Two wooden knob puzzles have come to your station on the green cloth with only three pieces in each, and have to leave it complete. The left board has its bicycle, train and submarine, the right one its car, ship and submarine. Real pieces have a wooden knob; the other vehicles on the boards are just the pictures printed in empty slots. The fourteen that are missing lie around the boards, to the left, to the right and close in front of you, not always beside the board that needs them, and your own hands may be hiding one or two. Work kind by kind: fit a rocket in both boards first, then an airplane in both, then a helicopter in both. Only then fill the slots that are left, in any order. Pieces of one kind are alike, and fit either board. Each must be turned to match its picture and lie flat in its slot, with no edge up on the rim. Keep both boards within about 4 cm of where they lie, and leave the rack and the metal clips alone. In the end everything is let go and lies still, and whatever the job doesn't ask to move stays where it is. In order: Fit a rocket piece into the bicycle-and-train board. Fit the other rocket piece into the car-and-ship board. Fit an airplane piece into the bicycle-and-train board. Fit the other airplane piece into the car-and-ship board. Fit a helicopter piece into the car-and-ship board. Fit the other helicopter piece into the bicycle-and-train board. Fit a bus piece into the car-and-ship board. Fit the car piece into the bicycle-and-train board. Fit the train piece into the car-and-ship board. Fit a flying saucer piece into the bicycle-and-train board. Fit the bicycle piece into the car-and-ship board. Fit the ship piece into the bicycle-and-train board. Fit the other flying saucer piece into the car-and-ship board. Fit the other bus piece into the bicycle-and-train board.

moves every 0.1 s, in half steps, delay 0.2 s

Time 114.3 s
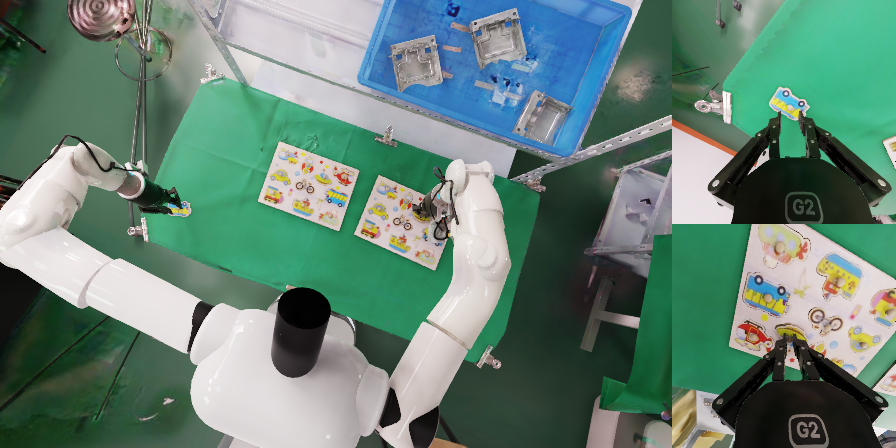C584 R562805284499600493400499502011e563679246 L365801289506599490587500549030e358668258

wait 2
R501502497
R501504497
R501504497
R500506500
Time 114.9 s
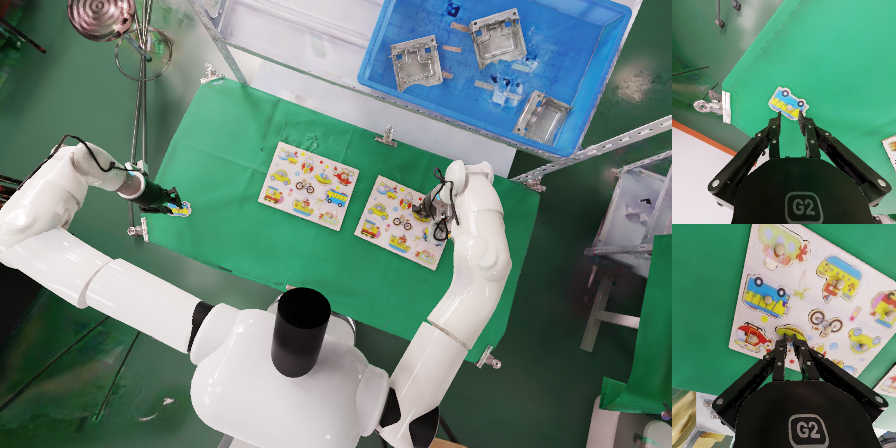C584 R562805283499600493400499502011e563679246 L365801289506599490587500549030e358668258

R500506500
R498504501
hold
hold
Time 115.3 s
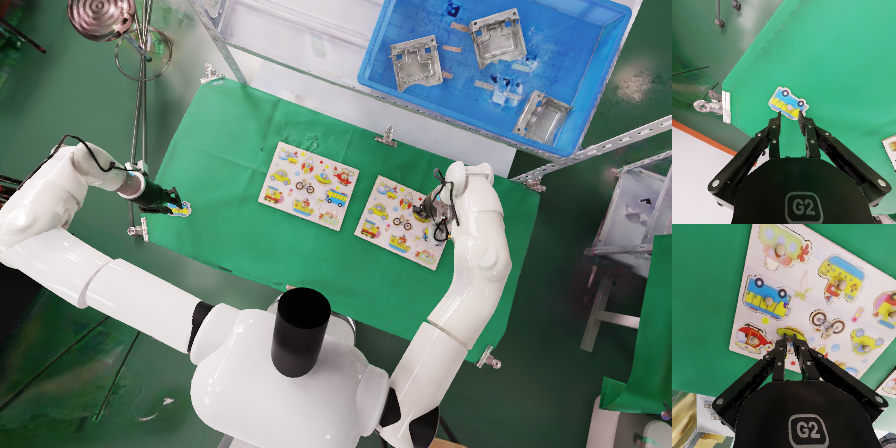C584 R562806283499600493400499502011e563680246 L366801289506599490587500549030e358668258

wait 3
R498502501500498500520 L498508501
R498500501500498500520 L499516503
R498498501500500500517 L495522504
R501494502500500500505 L496522506
R501488502 L495518504501498502493
